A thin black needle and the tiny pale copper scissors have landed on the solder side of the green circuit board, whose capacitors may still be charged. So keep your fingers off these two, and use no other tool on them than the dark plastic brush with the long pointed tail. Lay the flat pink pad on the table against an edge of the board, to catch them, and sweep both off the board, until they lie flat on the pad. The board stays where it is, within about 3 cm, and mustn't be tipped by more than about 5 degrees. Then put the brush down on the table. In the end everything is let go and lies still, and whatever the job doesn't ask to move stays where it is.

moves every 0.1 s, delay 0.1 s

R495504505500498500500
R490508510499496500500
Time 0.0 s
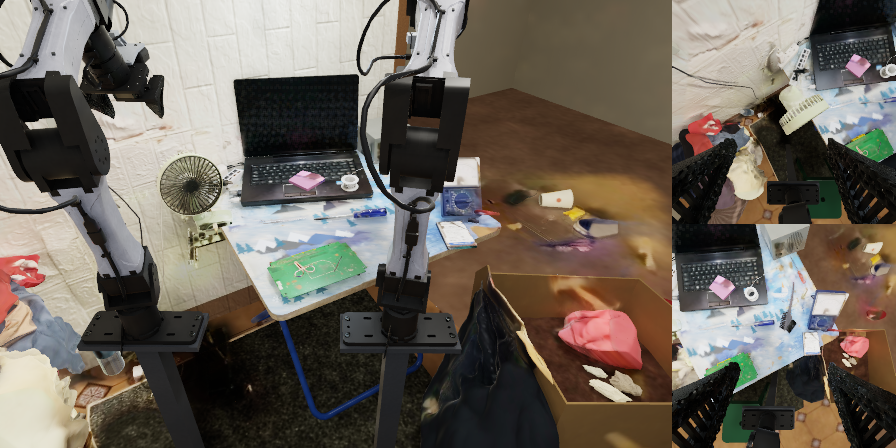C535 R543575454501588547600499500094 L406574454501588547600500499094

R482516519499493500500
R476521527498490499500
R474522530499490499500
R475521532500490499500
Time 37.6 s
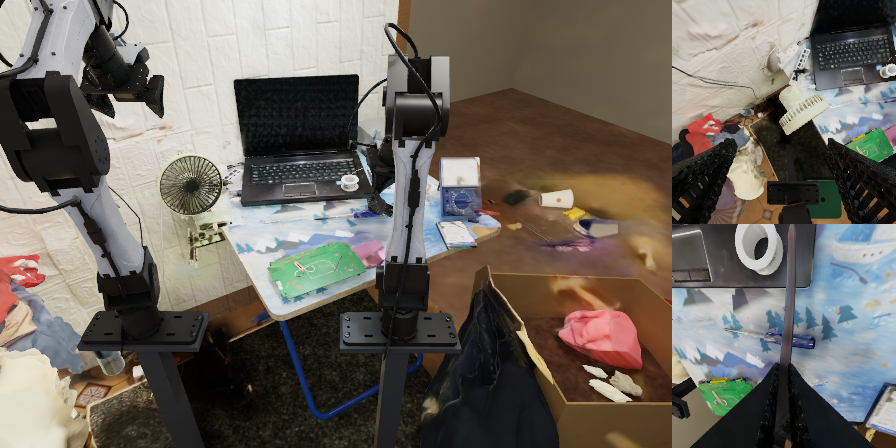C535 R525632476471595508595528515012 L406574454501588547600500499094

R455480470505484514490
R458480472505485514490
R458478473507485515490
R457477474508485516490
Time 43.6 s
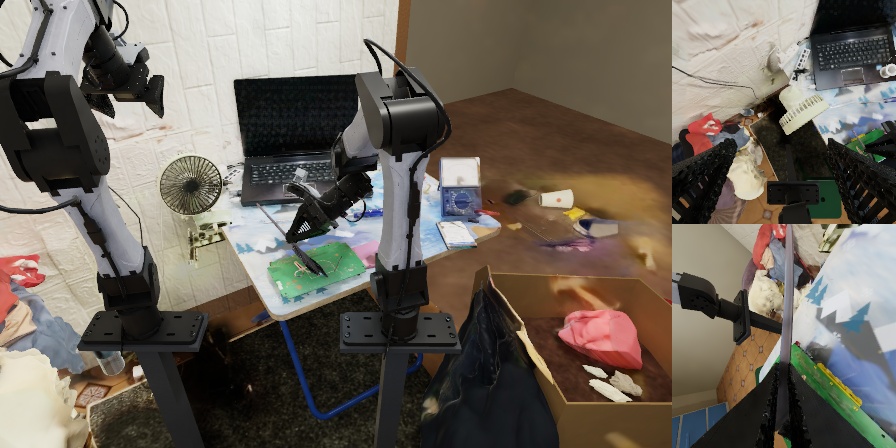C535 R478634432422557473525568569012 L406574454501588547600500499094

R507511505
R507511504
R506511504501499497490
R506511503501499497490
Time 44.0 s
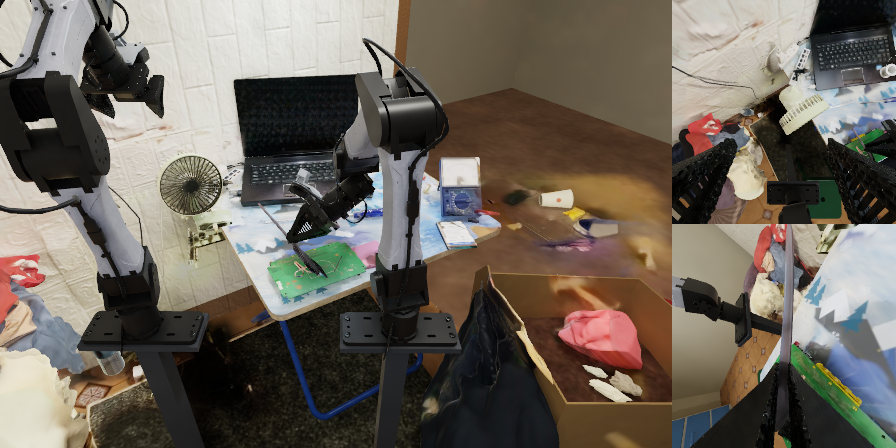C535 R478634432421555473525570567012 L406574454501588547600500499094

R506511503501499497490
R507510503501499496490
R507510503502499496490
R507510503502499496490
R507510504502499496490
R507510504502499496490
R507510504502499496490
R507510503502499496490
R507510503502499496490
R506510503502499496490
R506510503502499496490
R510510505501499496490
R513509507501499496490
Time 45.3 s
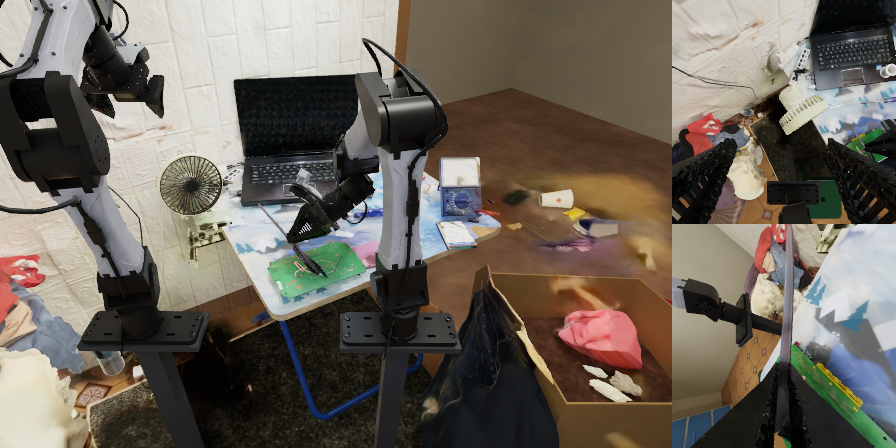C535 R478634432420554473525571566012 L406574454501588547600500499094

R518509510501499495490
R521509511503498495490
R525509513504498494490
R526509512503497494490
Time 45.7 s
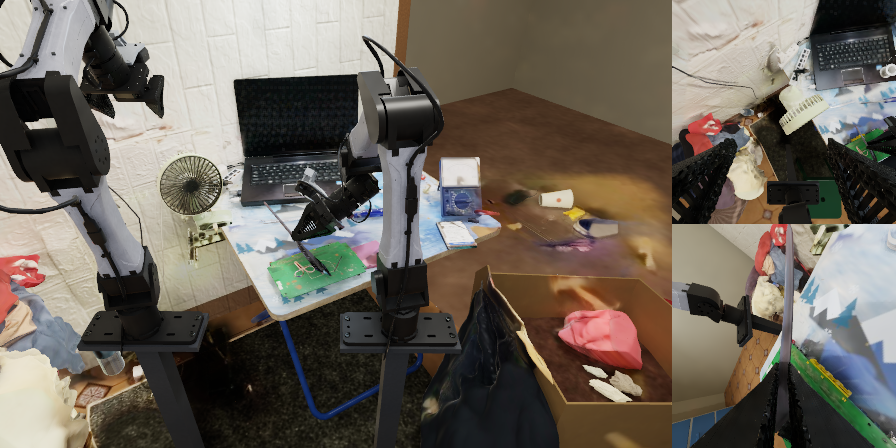C535 R481634435419552473525572565012 L406574454501588547600500499094

R529509513504496494490
R531509513503496494490
R536509514503496494490
R540509515503495494490
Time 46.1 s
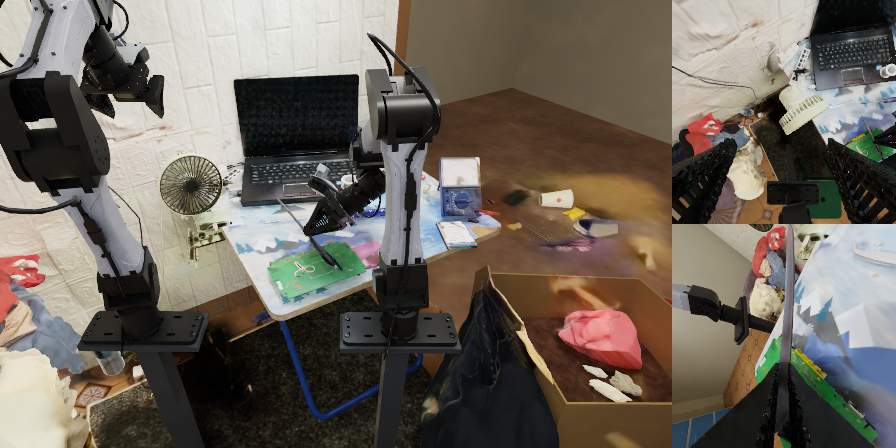C535 R487634440419552475526572565012 L406574454501588547600500499094

R544509516503494494490
R546509515502494494490
R540507510502493495490
R533505505502493495490
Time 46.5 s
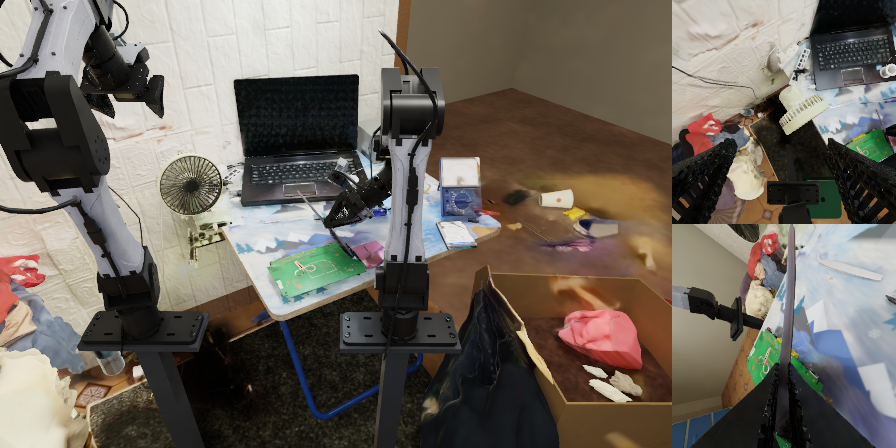C535 R498635447419554477528570565012 L406574454501588547600500499094

R520495497499493496490
R512486493497494497490
R501474490496497497490
R492464486494499498490
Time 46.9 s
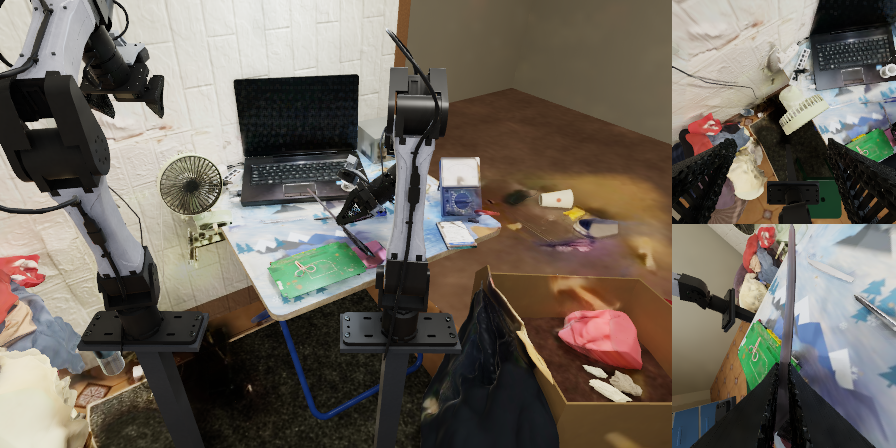C535 R504635450421557477526565571012 L406574454501588547600500499094

R478462481493501498490
R467462479493502498490
R462467476492504499490
R460478476491506500490
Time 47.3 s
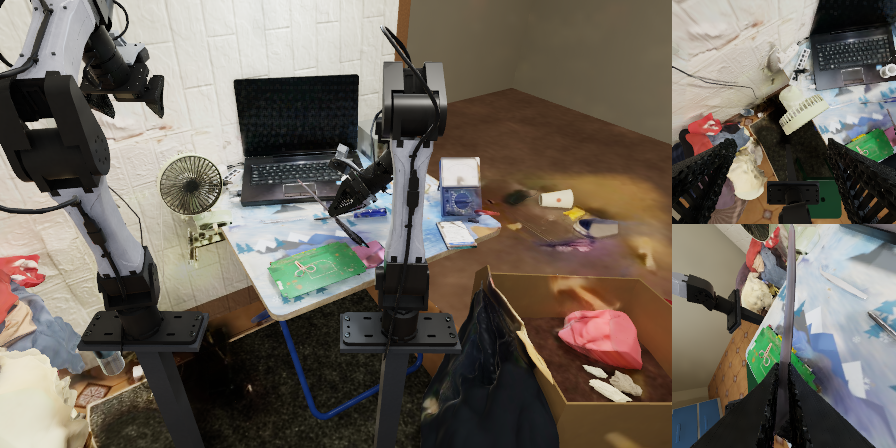C535 R498627447423559476525564573012 L406574454501588547600500499094

R460486481493508500490
R459490486494509500490
R457491489496509501490
R457492492497510501490
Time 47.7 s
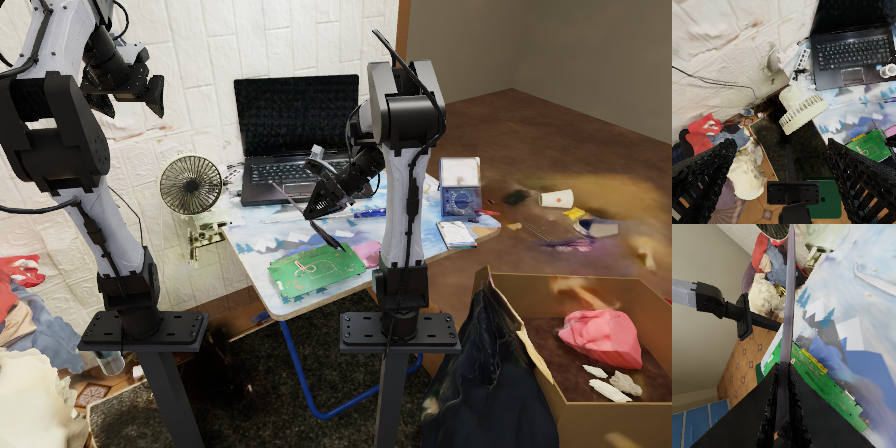C535 R485624439424559474527567569012 L406574454501588547600500499094

R458492493498510502490
R456492494498510502490
R457491496499510502490
R460491498499509502490
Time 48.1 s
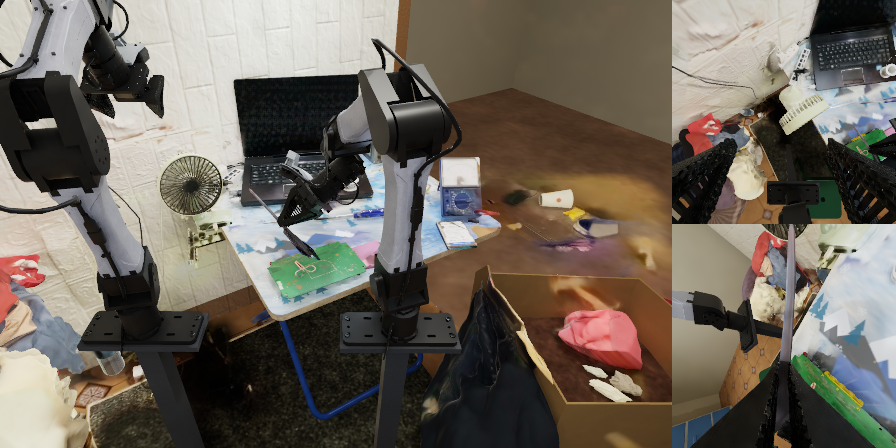C535 R472625434423559475530568567012 L406574454501588547600500499094

R470491502500509502490
R477496506501509501490
R483501506501508501490
R484504505502507500490
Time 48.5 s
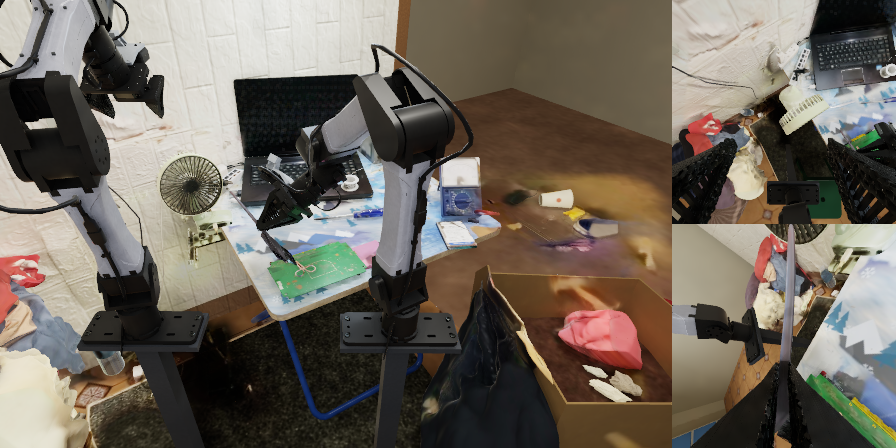C535 R463625431422557477532570564012 L406574454501588547600500499094

R486503505503506500490
R488502506503505500490
R492502507503505501490
R495504508503504500490
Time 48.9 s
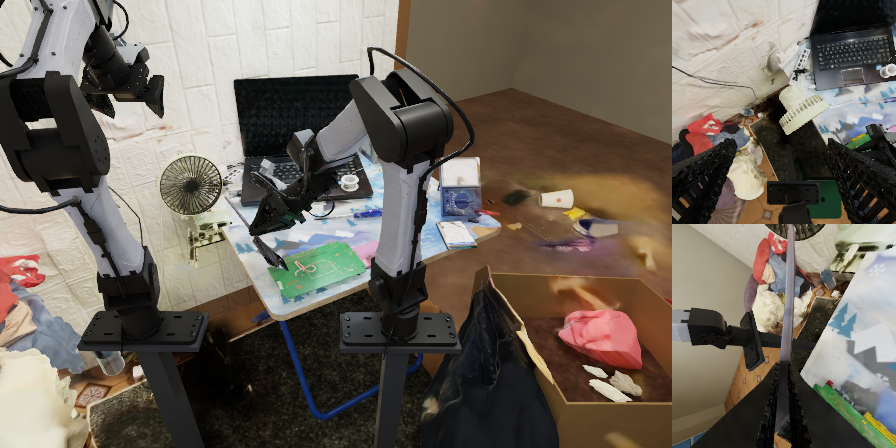C535 R459627430421557478533570563012 L406574454501588547600500499094

R496507507503504500490
R496508506502503500490
R497509505502503499490
R497507505501503499490
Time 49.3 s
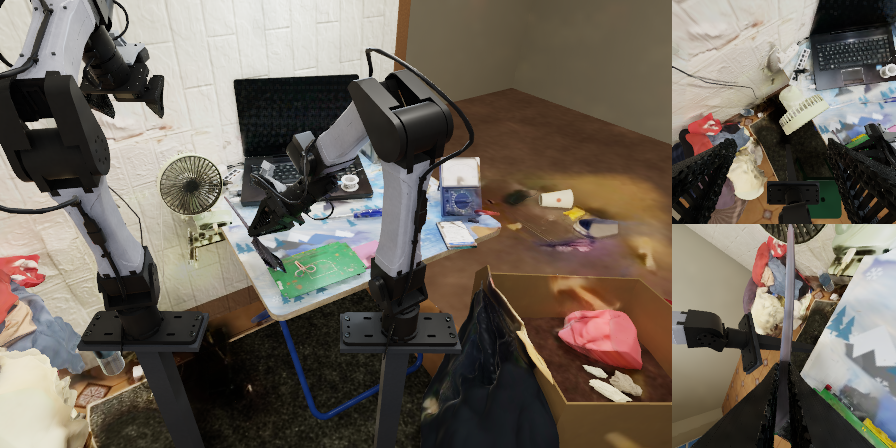C535 R459628430420557480533570564012 L406574454501588547600500499094

R497504505501503499490
R497503505501503499490
R498503504501503499490
R498504504501503498490
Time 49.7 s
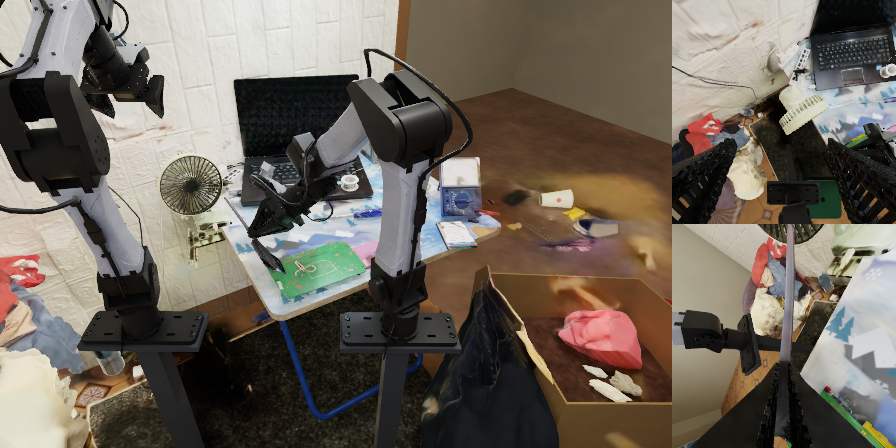C535 R458629431420556481533569564012 L406574454501588547600500499094

R499504504501502498490
R498503504
R498503504
R498503504
R498503504
R499503504
R499503504
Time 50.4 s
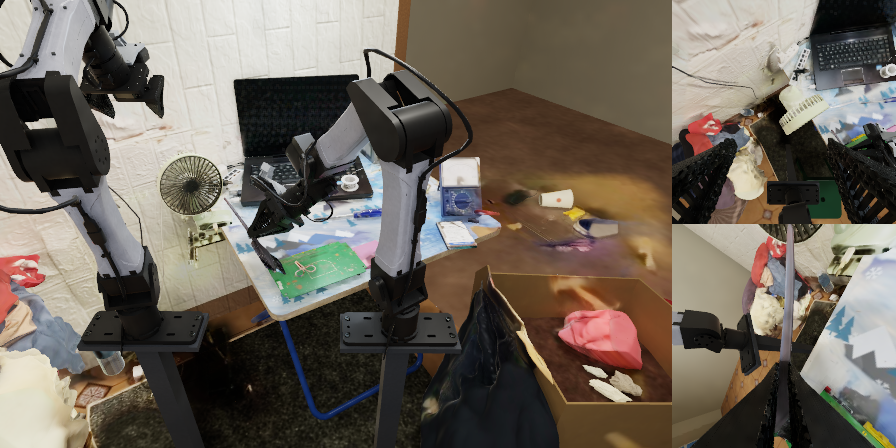C535 R458629431420557481534569564012 L406574454501588547600500499094

R499502504
R498502504
R498501504
R498501504
R498501504
R498501504
R498501504
R498501504
R498501504
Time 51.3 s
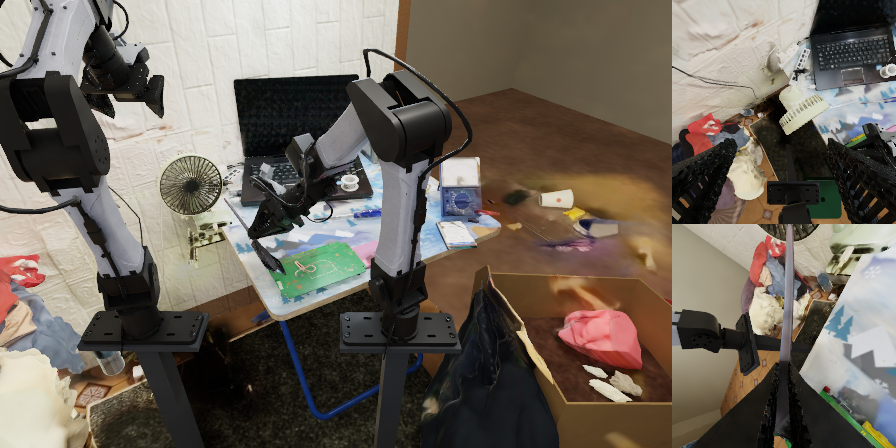C535 R458630431420557481534569564012 L406574454501588547600500499094

R499500504
R499500503
R499499502
hold
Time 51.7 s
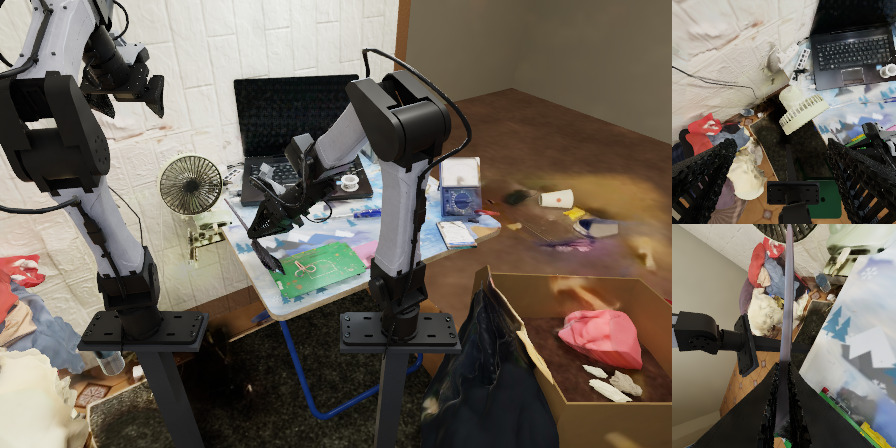C535 R458630431421558482536568564012 L406574454501588547600500499094

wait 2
R502503502
R504507503
R505510503
R507512502
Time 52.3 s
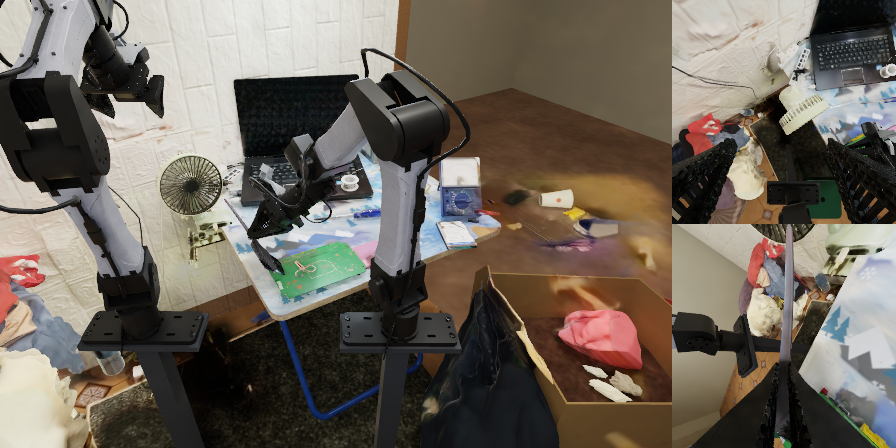C535 R458631432421558482536568563012 L406574454501588547600500499094

R507511501
R507509502
R507508504
R508508504
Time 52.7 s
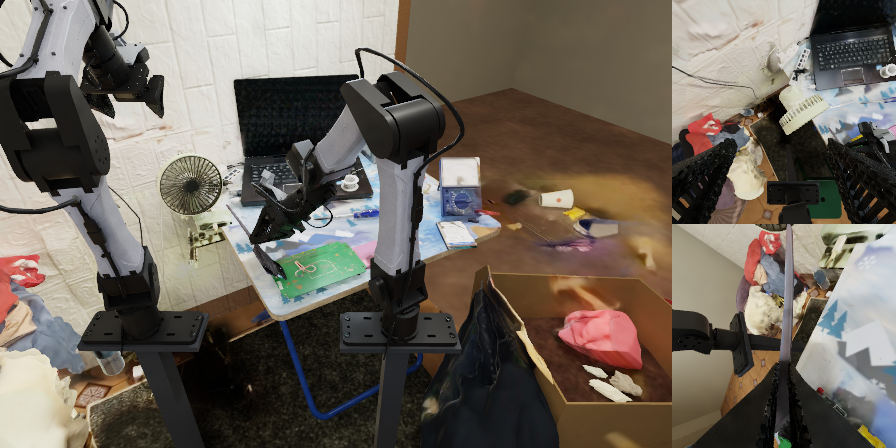C535 R459634432421559482537569563012 L406574454501588547600500499094

R508508503
R507506501
R506505500
R506506500
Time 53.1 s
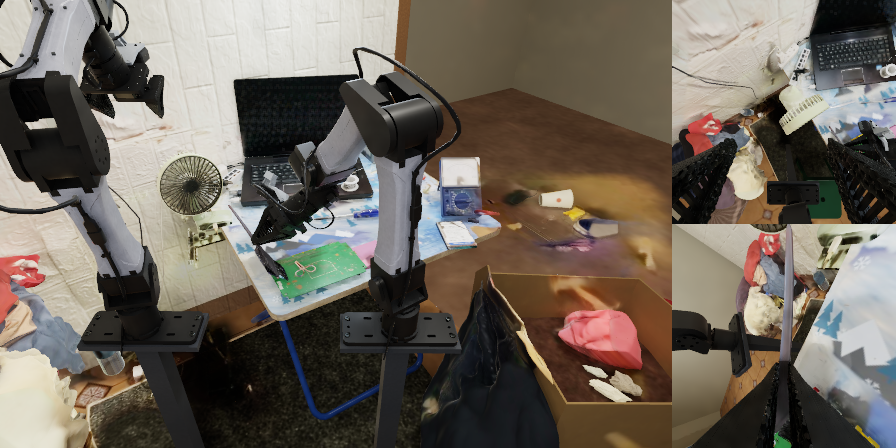C535 R459635432421558482536569563012 L406574454501588547600500499094

R506506500
R506506500
R506506500
R506506500
R506506500
R505506501
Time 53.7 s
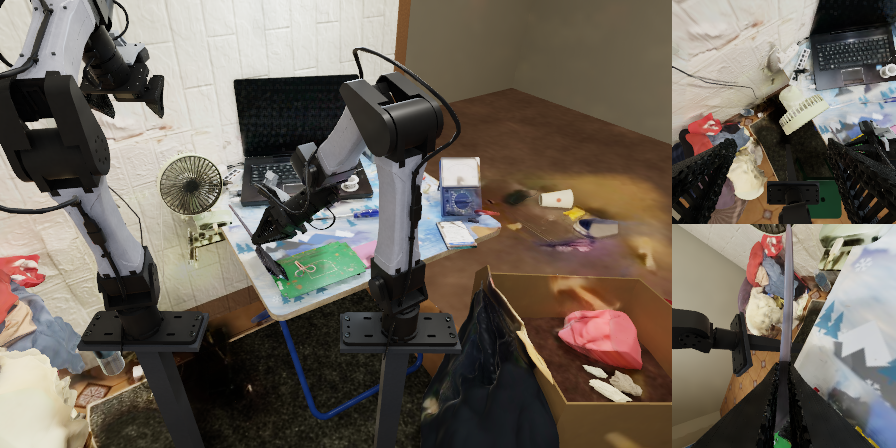C535 R460635432419556481534570563012 L406574454501588547600500499094

R505507500
R504507500
R504507500
R509507502501501497490
R514507504501501497490
R519507506501501497490
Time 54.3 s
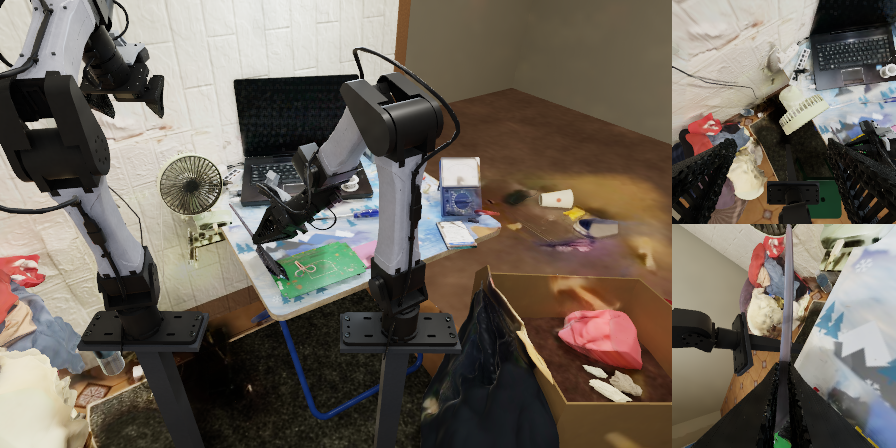C535 R460634433419555481533570563012 L406574454501588547600500499094

R522508506501500496490
R525508505500499496490
R527508505500498495490
R530507507501498495490
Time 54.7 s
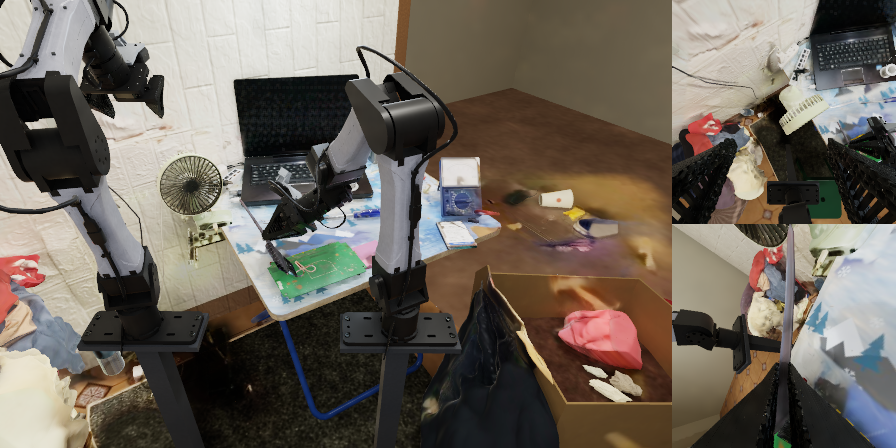C535 R465634436417553483532571563012 L406574454501588547600500499094

R532508507501498494490
R525508504501498493490
R523508502500497493490
R521508501500497492490
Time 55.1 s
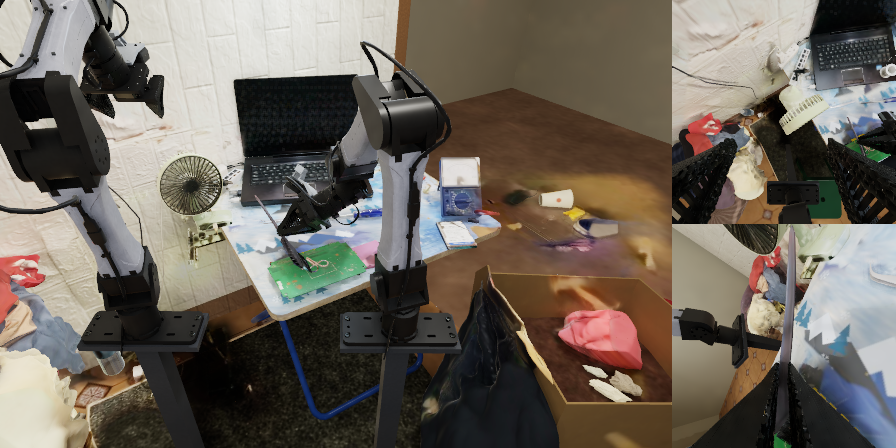C535 R472634439416551484531571563012 L406574454501588547600500499094

R522508502500498493490
R520508501500498492490
R518508501500498492490
R517508501500498492490
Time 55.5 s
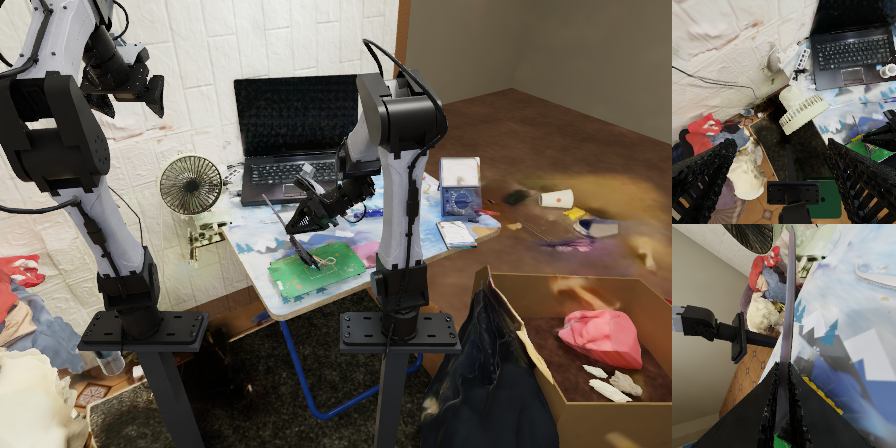C535 R477634440416551483531571563012 L406574454501588547600500499094

R517507501500498493490
R516507501500498493490
R516507501500498493490
R513507500500498493490
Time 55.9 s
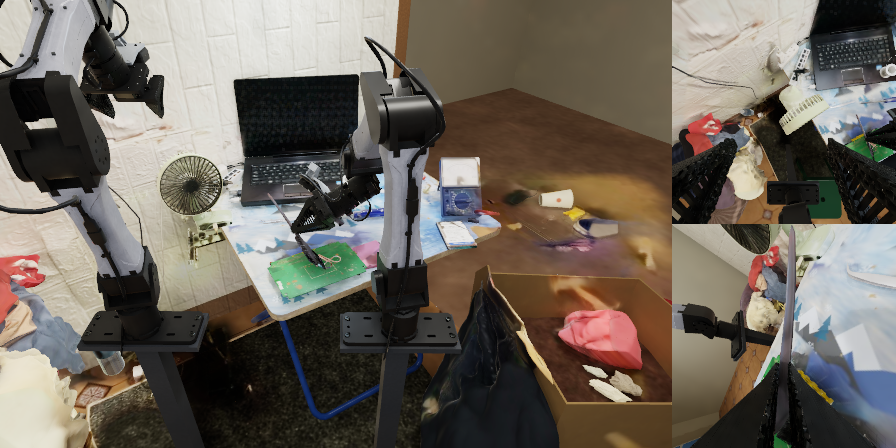C535 R480634441416551483531571563012 L406574454501588547600500499094

R511508500500498492490
R508507499500498492490
R507507499500498493490
R508507499500498493490
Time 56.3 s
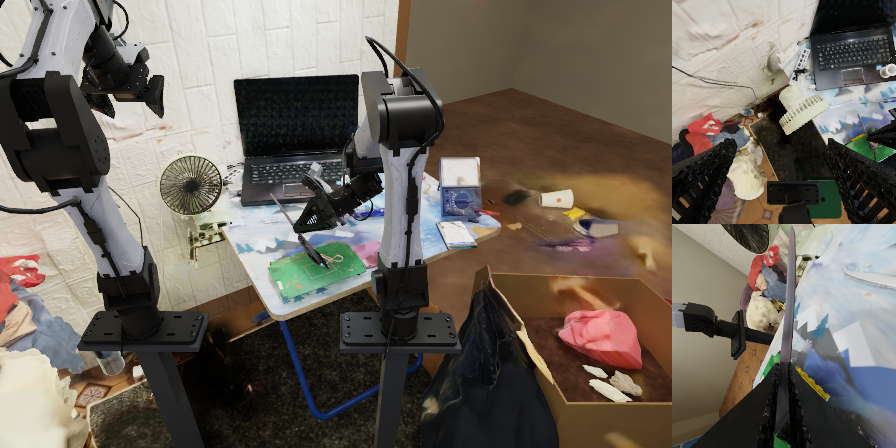C535 R481634442416551483531571563012 L406574454501588547600500499094

R507507499500499492490
R507507499500499492490
R507507499500499493490
R514507502500499493490
R521508504500499493490
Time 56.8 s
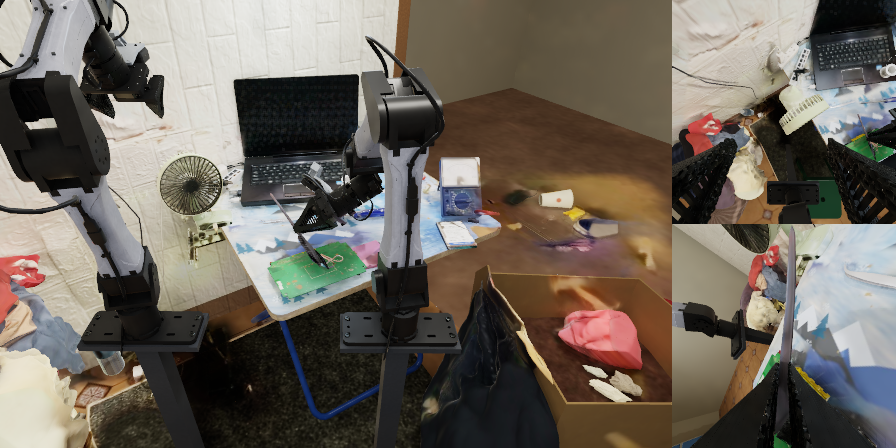C535 R481634442416551483531571563012 L406574454501588547600500499094

R528508506500499493490
R532508506500498492490
R533508505500497492490
R534508504500496491490
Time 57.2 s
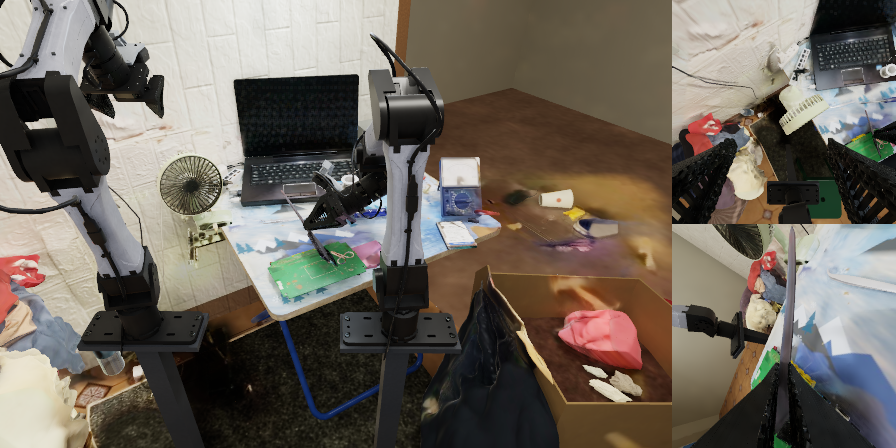C535 R487634445415550486532572562012 L406574454501588547600500499094

R531508501501495492490
R528507500501494492490
R525507499501494492490
R523506500501493492490
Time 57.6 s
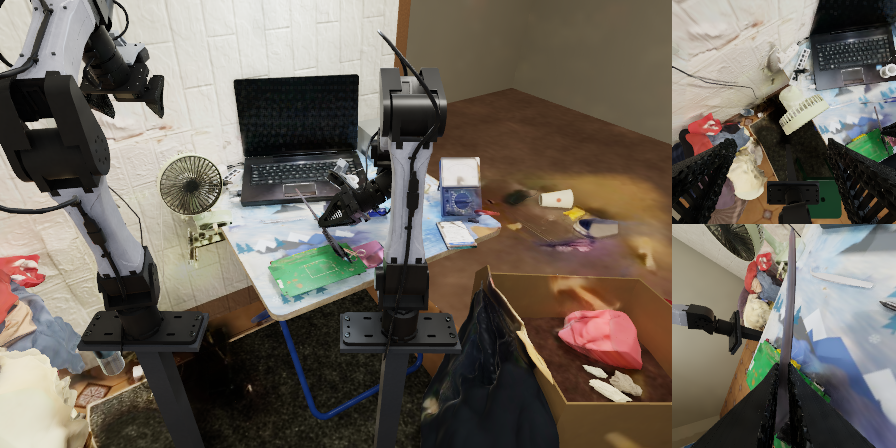C535 R494634447415551486533572561012 L406574454501588547600500499094

R522506500501494493490
R521505500501494494490
R517500499502494494490
R514495498502494494490
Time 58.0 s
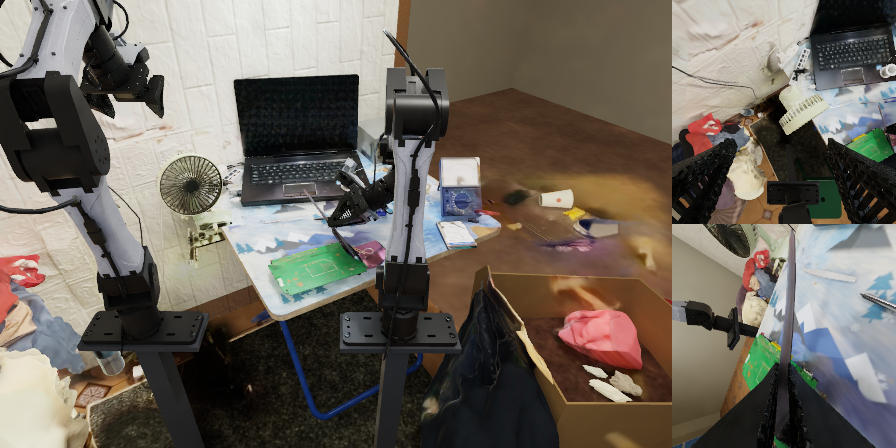C535 R499635448416552486534571561012 L406574454501588547600500499094

R511487498501494494490
R508478498500496496490
R505477497497498498490
R502478494495500500490
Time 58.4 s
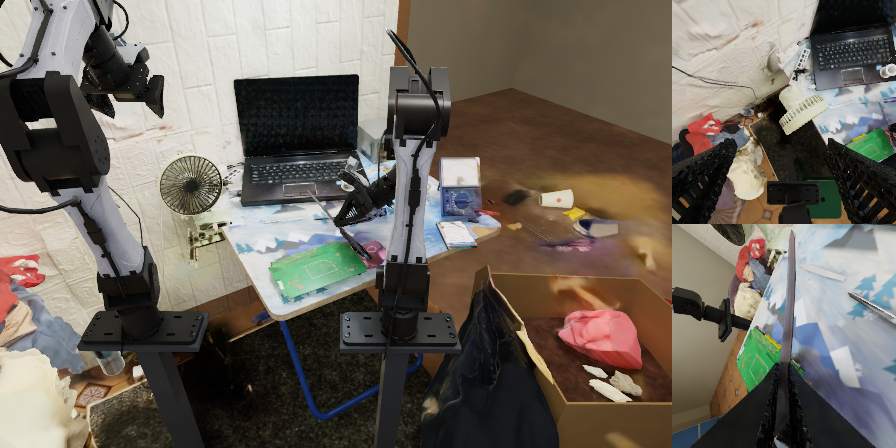C535 R503636450420558485535565567012 L406574454501588547600500499094

R500479492494500501490
R499480492494501501490
R498480493494501501490
R498480493494501501490
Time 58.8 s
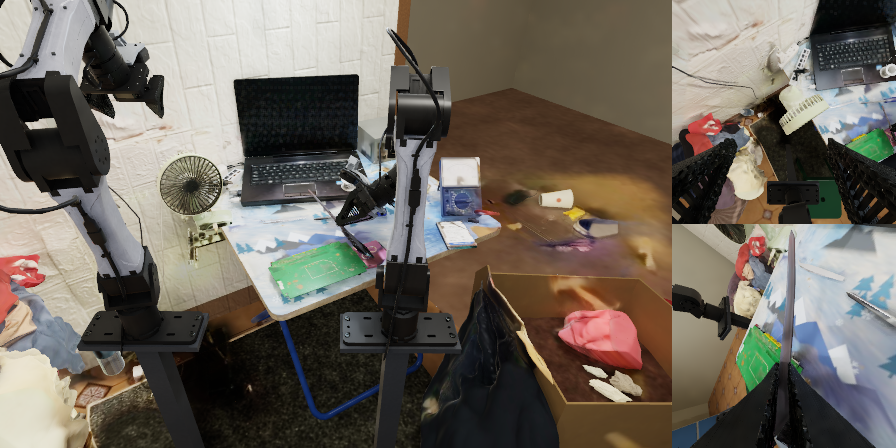C535 R503635450420558484534565568012 L406574454501588547600500499094

R498480493494501501490
R498480493494501501490
R498480493494501501490
R498480493494501501490
R498481494494501501490
R498484493494501501490
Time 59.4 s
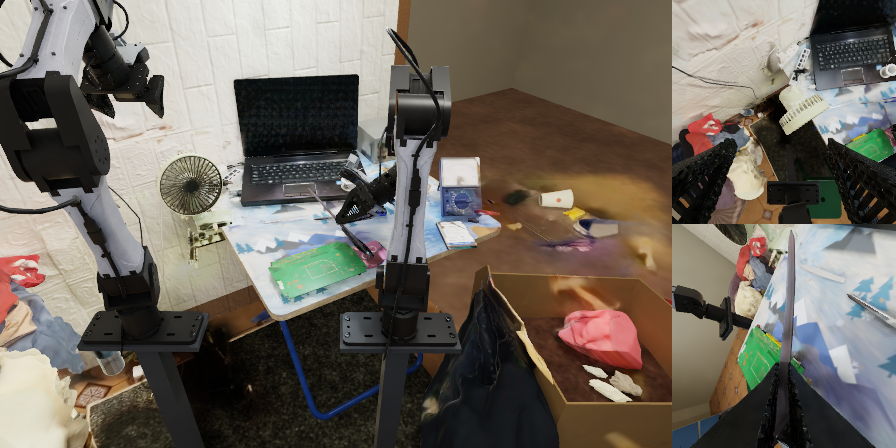C535 R503634450420558484534565568012 L406574454501588547600500499094

R498489492494501501490
R498492492494501501490
R498493493495501501490
R498493493495501501490
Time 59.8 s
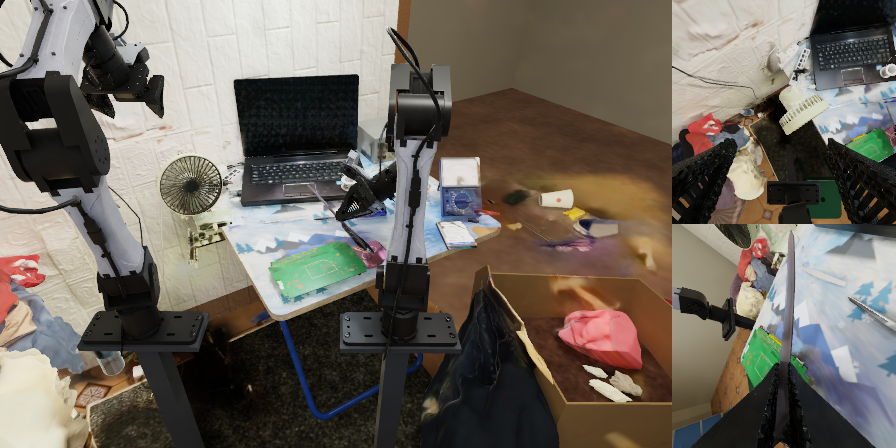C535 R503632450420558484534566567012 L406574454501588547600500499094

R498493493495501501490
R498493493495501501490
R498493493495501501490
R498494493495501501490
R499494495496501500490
R499496496497501500490
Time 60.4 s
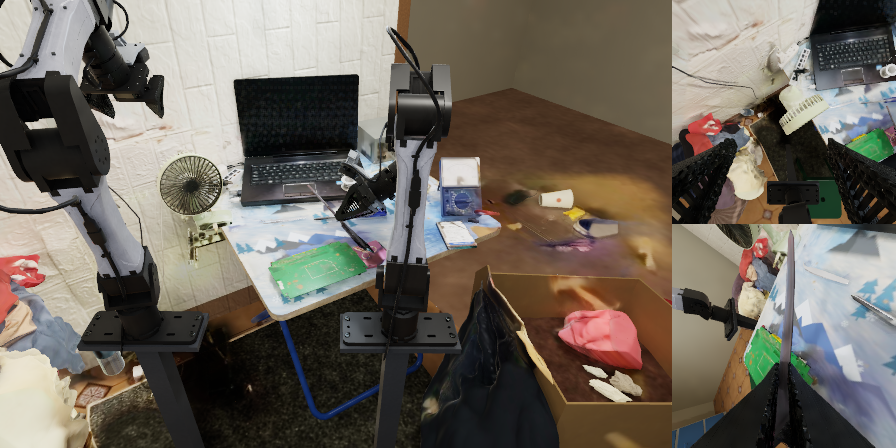C535 R503631449420558483534567566012 L406574454501588547600500499094

R499497497497501500490
R499498498
R499498498
R499498498
R505500501499499499490
R511501504500496498490
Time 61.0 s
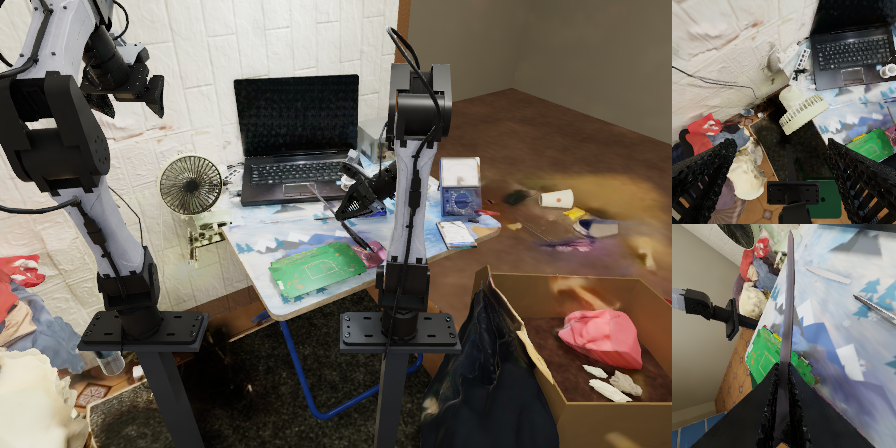C535 R503631448420558482534567566012 L406574454501588547600500499094

R520504509501493497490
R525508509501491496490
R521513503498491497490
R518515497497490497490
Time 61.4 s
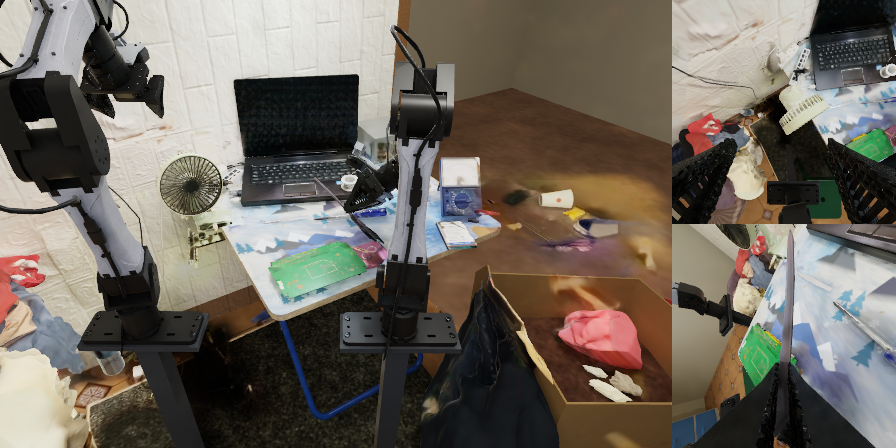C535 R509629454423561483534562571012 L406574454501588547600500499094

R514514496496491498490
R513514497496492498490
R512514497496493499490
R510513496496494499490
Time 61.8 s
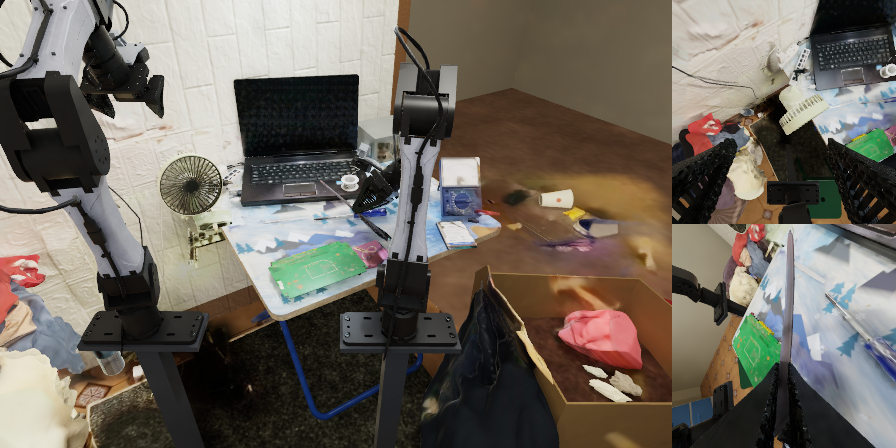C535 R513631455426564479530559575012 L406574454501588547600500499094

R508514495496495500490
R506515495495496500490
R506516495495497500490
R505515496495498500490
